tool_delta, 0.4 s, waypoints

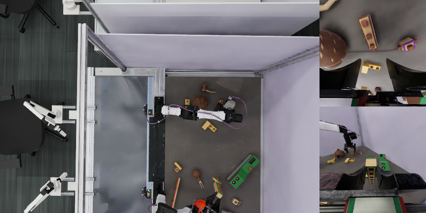R 335 1750 -539, 61 -17 78, 79 3 -61, 31. L 383 1936 -18, 5 97 24, 90 6 -42, 81. Camera 2009, -3 100 2, 100 3 0

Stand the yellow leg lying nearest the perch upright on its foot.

R500500500500500500469 L467489488503492547501
